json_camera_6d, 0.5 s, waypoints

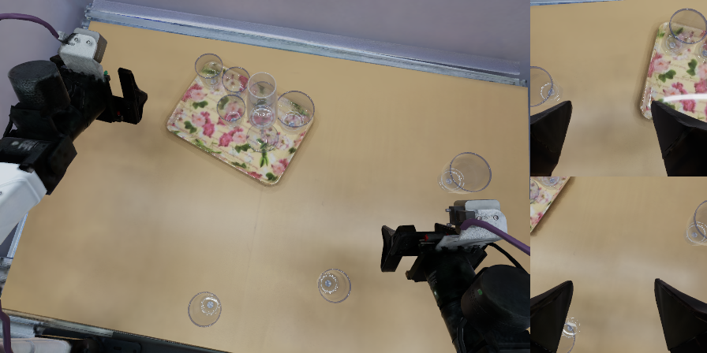R 238 84 545, -4 -70 71, 100 -3 2, 83. L -281 -170 662, 21 -69 69, 97 23 -7, 82. Camera 757, 0 -24 -97
{"right": {"position": [0.238, 0.084, 0.545], "rotation": [-0.006, -0.710, -0.704, 0.999, -0.029, 0.020], "gripper": 0.083}, "left": {"position": [-0.281, -0.170, 0.662], "rotation": [0.114, -0.684, -0.720, 0.971, 0.231, -0.065], "gripper": 0.082}}

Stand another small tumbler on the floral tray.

{"right": {"position": [0.238, 0.084, 0.546], "rotation": [-0.007, -0.711, -0.703, 0.999, -0.030, 0.020], "gripper": 0.083}, "left": {"position": [-0.393, -0.225, 0.711], "rotation": [0.078, -0.730, -0.679, 0.991, 0.133, -0.030], "gripper": 0.083}}
